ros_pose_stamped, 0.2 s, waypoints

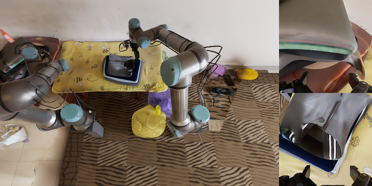R 515 19 203, 1 1 -100, 95 31 1, 88. L 404 740 255, 41 43 -81, 74 -67 1, 87. Camera -277 -23 1168, 42 0 -91, 1 -100 0
right_pose: {position: {x: 0.5149, y: 0.0185, z: 0.2032}, orientation: {x: 0.586, y: 0.810, z: 0.005, w: 0.002}}
right_gripper: {position: 0.0876}
left_pose: {position: {x: 0.4039, y: 0.7403, z: 0.2547}, orientation: {x: -0.869, y: -0.386, z: -0.286, w: 0.119}}
left_gripper: {position: 0.0871}

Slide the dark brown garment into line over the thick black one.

right_pose: {position: {x: 0.5143, y: 0.0180, z: 0.2040}, orientation: {x: 0.582, y: 0.813, z: 0.002, w: 0.003}}
right_gripper: {position: 0.0872}
left_pose: {position: {x: 0.4040, y: 0.7403, z: 0.2223}, orientation: {x: -0.869, y: -0.390, z: -0.283, w: 0.117}}
left_gripper: {position: 0.0872}
